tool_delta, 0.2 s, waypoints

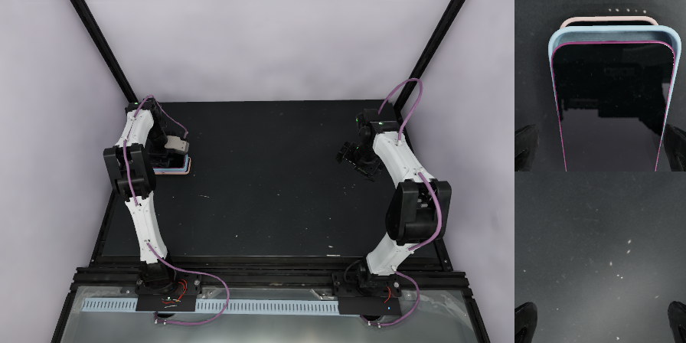R 301 815 498, 0 99 16, 81 10 -58, 93. L -364 877 604, 3 100 0, -3 0 -100, 84. Camera 940, -3 86 52, 100 3 0

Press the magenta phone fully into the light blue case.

R500500500500500500499 L494503488501513500509
